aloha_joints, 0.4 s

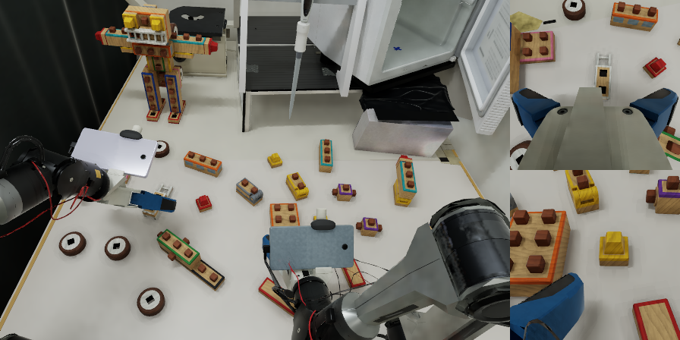R joints 86 91 -16 -78 66 -65, 250 -134 41, 87 2 -49, 1 -100 -2, 88. L joints -17 77 -45 9 32 128, 339 197 70, 57 -16 -81, -24 -97 3, 54. Camera -136 -16 705, 66 -5 -75, -3 -100 5
[-0.295, 1.336, -0.792, 0.165, 0.552, 2.234, 0.38, 1.503, 1.596, -0.278, -1.368, 1.146, -1.126, 0.61]

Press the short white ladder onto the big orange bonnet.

[-0.324, 1.355, -0.810, 0.148, 0.610, 2.302, 0.37, 1.503, 1.596, -0.278, -1.368, 1.146, -1.126, 0.62]
